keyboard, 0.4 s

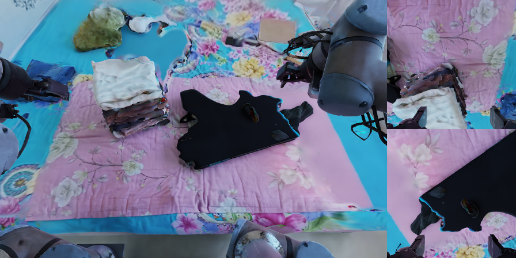R 318 438 458, 9 91 40, -96 -3 29, 88. L -369 399 376, 1 88 48, -100 1 -1, 88. Camera 828, 1 82 57, 100 -1 0

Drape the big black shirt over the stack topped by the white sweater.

R> a34 f51 w77 k1 e19 l1
